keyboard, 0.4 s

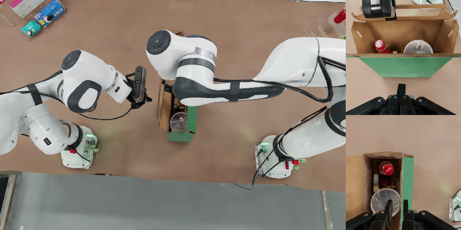R 58 773 300, 26 97 -1, 97 -26 -1, 22. L -96 805 287, 53 85 -4, -6 -1 -100, 0. Camera 1114, 1 96 26, 100 -1 0

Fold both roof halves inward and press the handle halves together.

R> d34 r43 s18 j9
